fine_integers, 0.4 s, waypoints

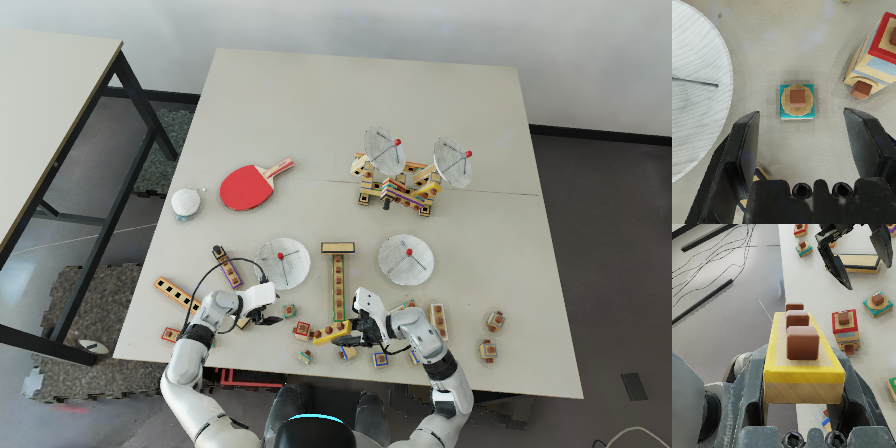R 251 -14 184, -10 90 -42, 91 -9 -40, 31. L 335 144 61, 19 -69 -70, -96 -29 2, 57. Camera 65 -12 1050, 47 2 -88, 6 -100 1
25119,-1418,18394,-16976,-11817,-6329,3137,33473,14415,6109,20316,-15048,8379,5671

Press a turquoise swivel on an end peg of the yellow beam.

25127,-1416,18403,-17001,-11815,-6340,0,33396,14556,5760,20399,-15097,8274,5776
